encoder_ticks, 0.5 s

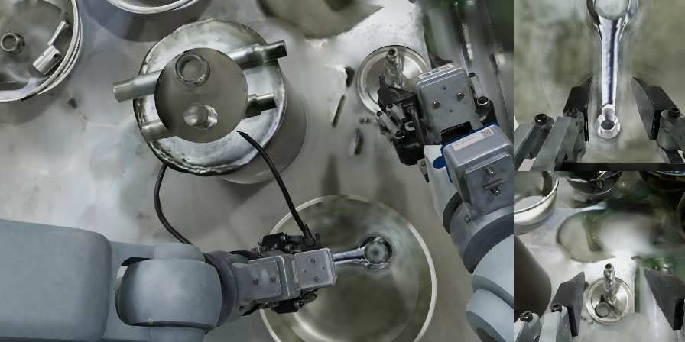R joints -42 27 -38 105 63 -5 22, 465 -208 207, 71 29 -65, 38 -93 0, 54. L joints 9 -77 96 -82 -69 24 -16, 259 -102 25, 8 -38 -92, -98 -21 0, 34. Camera 300 -194 880, 9 21 -97, 2 -98 -21
1573,2352,1611,3239,2765,1991,2293,54,2149,1166,3139,1118,1259,2321,1863,34

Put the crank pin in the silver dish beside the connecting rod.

1573,2352,1611,3239,2765,1991,2293,55,2021,1272,3098,914,1218,2384,1846,35
